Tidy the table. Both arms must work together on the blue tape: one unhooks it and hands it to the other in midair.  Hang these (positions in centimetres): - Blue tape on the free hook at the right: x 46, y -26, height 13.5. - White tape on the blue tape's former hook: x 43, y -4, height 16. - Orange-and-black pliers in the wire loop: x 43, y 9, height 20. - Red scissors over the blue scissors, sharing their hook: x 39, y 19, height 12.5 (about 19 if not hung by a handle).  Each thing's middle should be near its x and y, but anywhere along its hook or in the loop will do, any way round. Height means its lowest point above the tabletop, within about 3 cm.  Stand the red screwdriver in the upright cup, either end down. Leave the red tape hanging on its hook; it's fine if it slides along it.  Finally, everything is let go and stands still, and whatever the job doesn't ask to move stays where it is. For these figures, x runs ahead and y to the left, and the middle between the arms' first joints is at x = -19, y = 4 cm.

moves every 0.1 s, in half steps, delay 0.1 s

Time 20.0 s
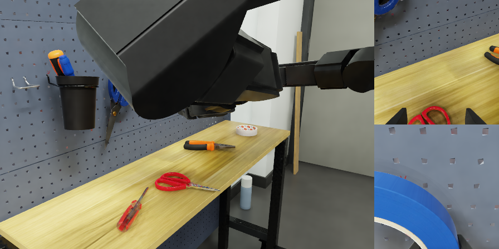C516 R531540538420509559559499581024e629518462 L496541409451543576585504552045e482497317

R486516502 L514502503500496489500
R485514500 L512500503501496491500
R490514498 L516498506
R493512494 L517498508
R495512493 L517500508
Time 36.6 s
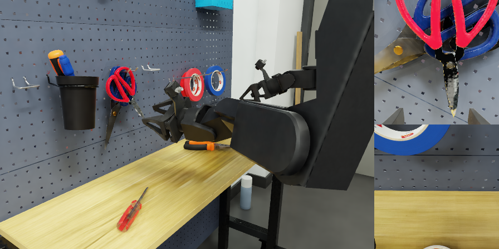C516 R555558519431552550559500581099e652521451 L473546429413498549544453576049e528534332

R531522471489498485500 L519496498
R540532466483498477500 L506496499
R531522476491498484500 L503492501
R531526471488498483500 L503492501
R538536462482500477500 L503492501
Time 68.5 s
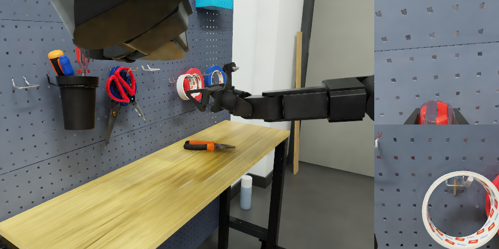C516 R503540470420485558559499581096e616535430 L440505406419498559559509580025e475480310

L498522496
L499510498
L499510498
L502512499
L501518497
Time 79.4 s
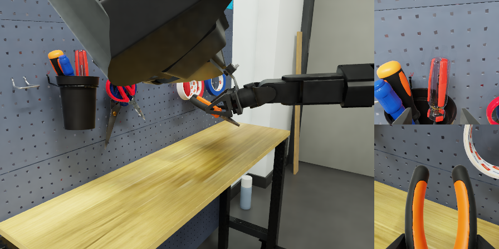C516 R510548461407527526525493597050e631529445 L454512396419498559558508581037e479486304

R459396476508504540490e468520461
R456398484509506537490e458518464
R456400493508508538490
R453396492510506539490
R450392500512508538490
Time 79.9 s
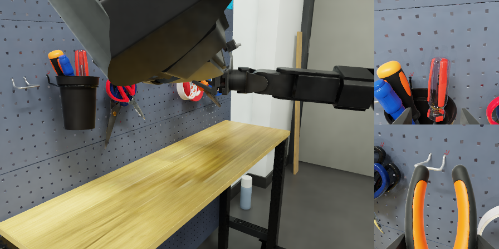C516 R499523456405492531531494595050e621532438 L454512396419498559558508581037e479486304

R451398497511508537490
R453408496511506535490
R451410497509506535490
R450408500511508535490
R446414501511508535490
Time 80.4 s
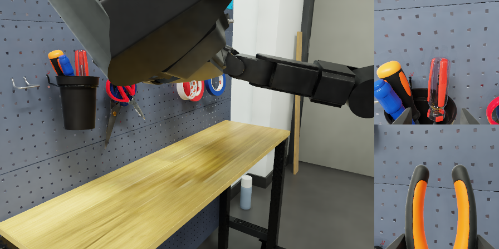C516 R487497454416457532538496593050e604530436 L454512396419498559558508581037e479486304

R445422508511508535490
R442458527507506527490
R445490539504506520490
R452512545501506513490e442460527
R462516534501504506490e459466526
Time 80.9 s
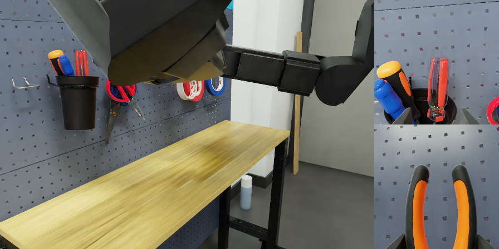C516 R476485459433434533543502590050e586524437 L454512396419498559558508581037e479486304

R471520514
R484528509
R485528506
R487518506
R490508507499502503490e486482517
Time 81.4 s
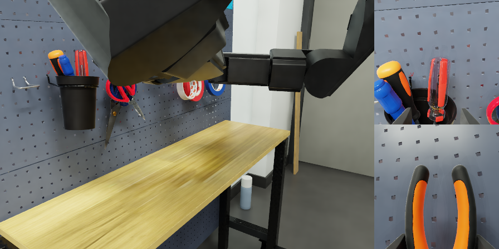C516 R472491462432433531543499590050e581519440 L454512396419498559558508581037e479486304

R492506506e486482519
R487510501506498498490
R495518513
R497516514
R501506513
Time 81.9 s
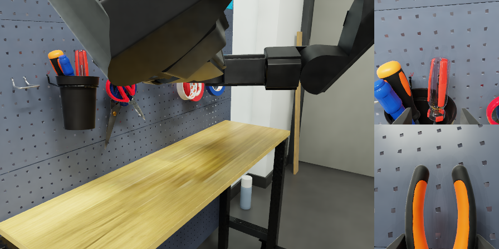C516 R470493462433433532543500590050e578517441 L454512396419498559558508581037e479486304

R502498510
R502496510e498492512
R502496510
R501496506
R506502513
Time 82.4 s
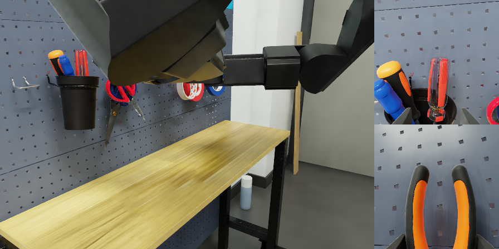C516 R469492461434432532543501590050e578517442 L454512396419498559558508581037e479486304

R505504511
R503504507
hold
hold
hold
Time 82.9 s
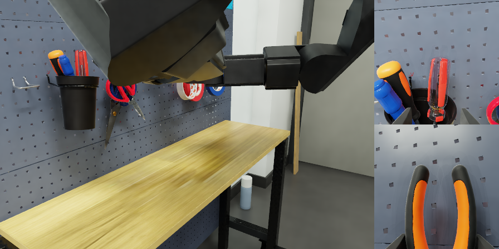C516 R470493463433433532544500590050e578516442 L454512396419498559558508581037e479486304

R498512501
R498524501
R496550502
R497560497
R494554496
R489542489
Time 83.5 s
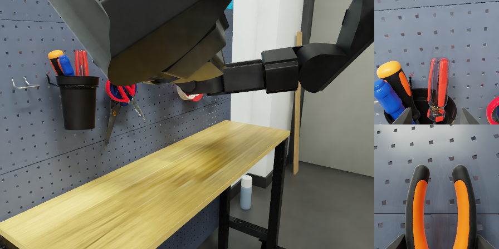C516 R471502464434432531543498590050e578516443 L454512396419498559558508581037e479486304

R492538491e481488497
R492536492e482488499
R491534489
R494526492
R496524495
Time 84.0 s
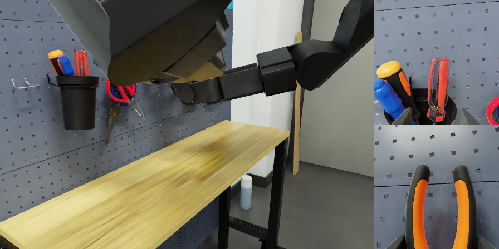C516 R470508463434431531543499590050e575514442 L454512396419498559558508581037e479486304

R495526493
R495528493
R494524492
R494516492
R495512493
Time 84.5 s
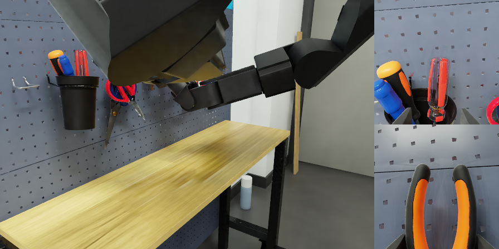C516 R470512463433432530543498590050e573513442 L454512396419498559558508581037e479486304

R497506493e493494499
R497506493
R495504489
R498504496
hold
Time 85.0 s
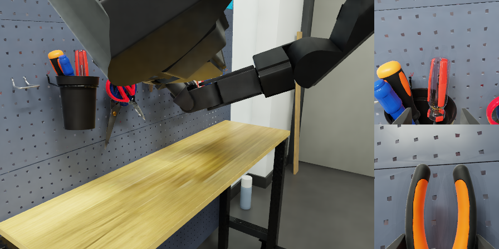C516 R470513463433433532544499590050e572512442 L454512396419498559558508581037e479486304

hold
R498498496
R498498494
R498498496
hold
R499498498500498500531
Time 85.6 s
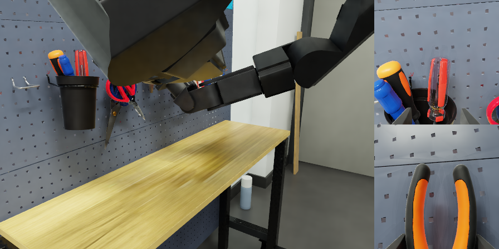C516 R470513463433433532544500590050e572512442 L454512396419498559558508581037e479486304

R498500496500498500531
R499500498500500500527
R500500500500500500507
hold
hold
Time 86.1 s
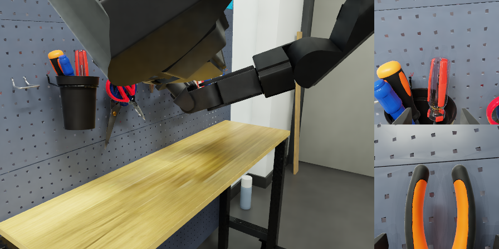C516 R470514463433433532544500590079e573513442 L454512396419498559558508581037e479486304

hold
R510506493
R520510487
R534516479
R546534480
R543534484
R533522486
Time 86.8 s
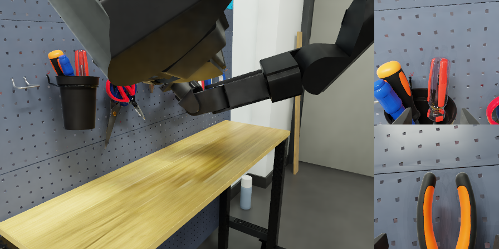C516 R475515459434432533544501590079e578517441 L454512396419498559558508581037e479486304

R522510491
R520514491
R522520495e521508508
R524524494e521508508
R523520492
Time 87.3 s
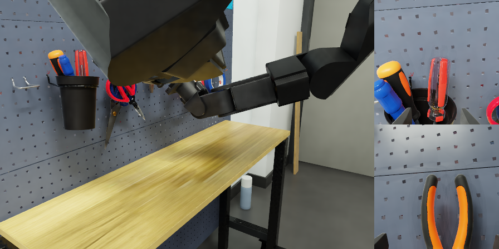C516 R478516457434432532543500590079e582519441 L454512396419498559558508581037e479486304

R525518492
R524520490
R519518494
R513516499
R511514500
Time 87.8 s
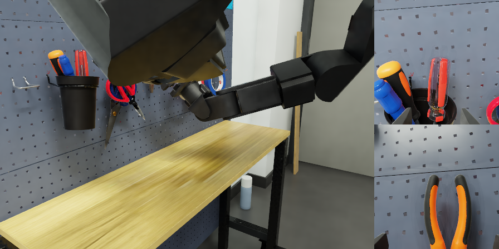C516 R480517456434432532543501590079e584521441 L454512396419498559558508581037e479486304

R511514500
R509514501
R509514501
R509512501
R507510501
R503502501
